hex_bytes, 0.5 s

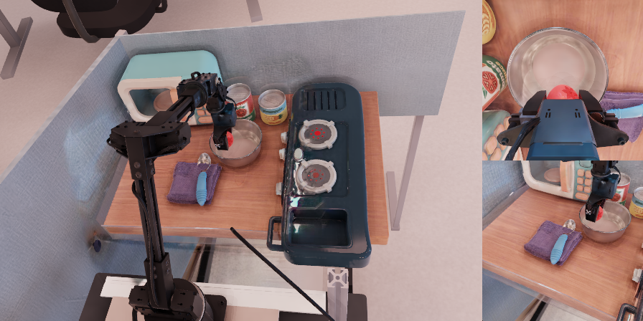R -160 682 621, 0 100 -1, -15 -1 -99, 40. Camera 740, -14 77 62, 98 18 0

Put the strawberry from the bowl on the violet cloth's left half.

5C6A2E7277F77F1587588
